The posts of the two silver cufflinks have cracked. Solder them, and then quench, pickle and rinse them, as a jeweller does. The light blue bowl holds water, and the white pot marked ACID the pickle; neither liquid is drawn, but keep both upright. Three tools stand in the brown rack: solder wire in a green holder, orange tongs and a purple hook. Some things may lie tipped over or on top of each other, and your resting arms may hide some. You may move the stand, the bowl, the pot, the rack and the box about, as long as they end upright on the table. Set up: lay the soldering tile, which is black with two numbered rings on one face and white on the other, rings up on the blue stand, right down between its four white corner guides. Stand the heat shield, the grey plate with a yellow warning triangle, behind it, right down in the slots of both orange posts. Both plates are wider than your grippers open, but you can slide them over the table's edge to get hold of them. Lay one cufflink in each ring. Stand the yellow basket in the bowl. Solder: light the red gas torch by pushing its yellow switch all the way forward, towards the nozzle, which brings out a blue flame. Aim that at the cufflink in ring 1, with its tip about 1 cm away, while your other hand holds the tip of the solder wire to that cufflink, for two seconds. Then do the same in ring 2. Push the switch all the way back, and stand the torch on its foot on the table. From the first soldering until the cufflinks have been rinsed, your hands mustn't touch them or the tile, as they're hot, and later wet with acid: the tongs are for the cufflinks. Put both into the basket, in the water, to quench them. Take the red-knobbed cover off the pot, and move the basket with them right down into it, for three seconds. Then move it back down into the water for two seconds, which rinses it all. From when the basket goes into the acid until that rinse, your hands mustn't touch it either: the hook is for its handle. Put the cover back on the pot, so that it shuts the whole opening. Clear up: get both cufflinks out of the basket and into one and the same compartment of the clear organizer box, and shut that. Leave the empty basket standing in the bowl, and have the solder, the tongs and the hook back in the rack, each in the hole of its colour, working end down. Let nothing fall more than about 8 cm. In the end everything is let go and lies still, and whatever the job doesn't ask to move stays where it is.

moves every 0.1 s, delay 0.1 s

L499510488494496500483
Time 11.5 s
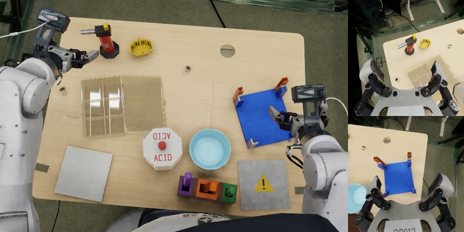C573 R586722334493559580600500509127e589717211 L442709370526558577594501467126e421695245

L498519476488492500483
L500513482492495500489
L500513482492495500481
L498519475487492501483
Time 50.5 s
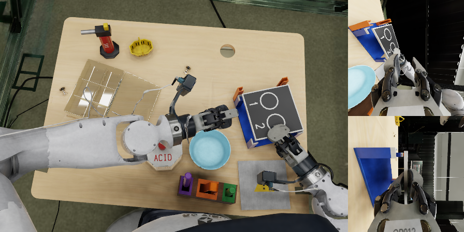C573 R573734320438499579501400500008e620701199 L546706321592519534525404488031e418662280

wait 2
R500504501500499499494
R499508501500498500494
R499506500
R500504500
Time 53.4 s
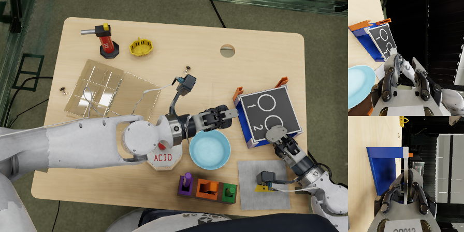C573 R572739320437502577499400502008e620702201 L546706321592519534525404488031e418662280

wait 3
R501500500500500500522
R501500500500500500522
R500500500500500500516
hold
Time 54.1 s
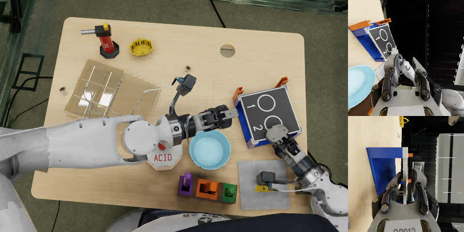C573 R572739320437502577500400502026e620702200 L546706321592519534525404488031e418662280

R504498486
R508496471
R507498470
R503491479493500501500
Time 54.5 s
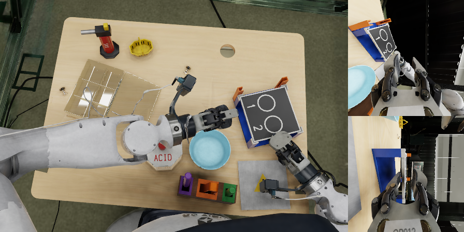C573 R574738314437501577500400502028e623698196 L546706321592519534525404488031e418662280

R500482486486499503500
R497481490484498504500
R496485493483498504500
R496492495482498504500
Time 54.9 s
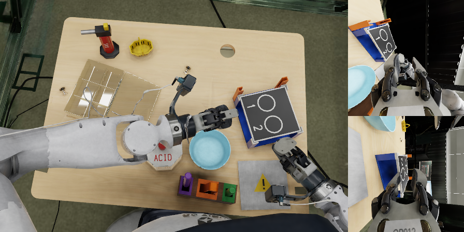C573 R575732309436514576505403522028e629689191 L546706321592519534525404488031e418662280

R496497495483498503500
R496500495483499503500
R496500496483499504500
R496500496483498504500
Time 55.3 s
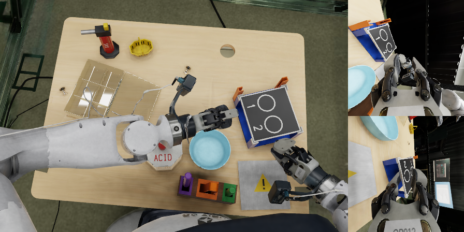C573 R573732307433530568510413547028e634683192 L546706321592519534525404488031e418662280

R497500497483498504500
R498498498483499504500
R498498498483499504500
R497499498483499504500
